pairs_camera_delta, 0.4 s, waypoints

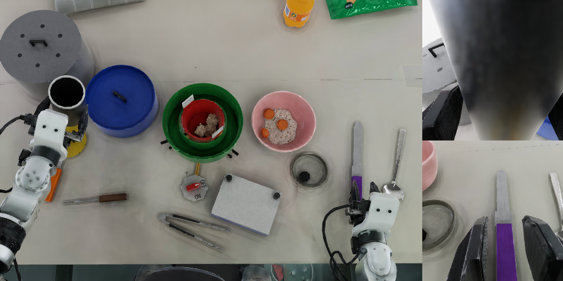R 301 92 879, 10 -78 61, 99 9 -4, 29. L -273 -69 854, 18 -83 52, 93 31 18, 62. Camera 923, 0 -29 -96

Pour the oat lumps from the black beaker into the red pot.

R: position x=+0 y=+0 z=+0 grip=-1 | L: position x=-39 y=+27 z=-2 rotation rx=+2.3 ry=+3.3 rz=-15.6 grip=-41
